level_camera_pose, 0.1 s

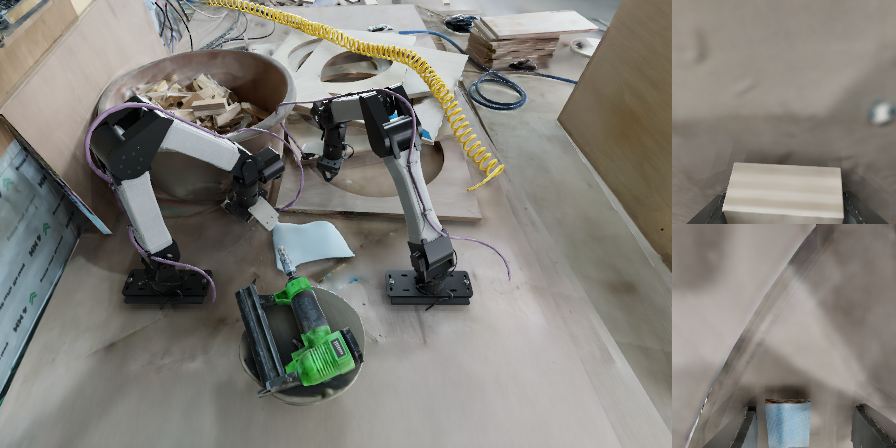R -21 779 836, -11 99 5, 31 -2 95, 32. L -250 774 672, -19 95 25, -53 11 -84, 35. Camera 793, 0 77 63, 100 0 0
R495695459489599505531498595032 L438694418481595525447511416035

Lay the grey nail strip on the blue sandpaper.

R495697458490599504531499595027 L438694418480595525447511416000
